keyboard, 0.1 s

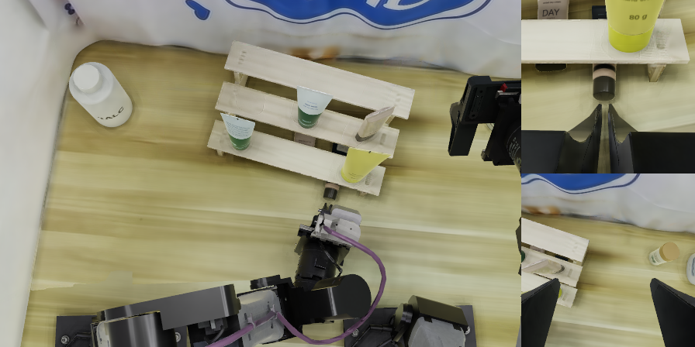R 275 607 205, -2 56 83, 100 -1 3, 87. L 111 885 121, 26 29 92, 96 3 -28, 6. Camera 905, 0 98 20, 100 0 0

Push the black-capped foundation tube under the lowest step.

L> d2 w4 i1 x1
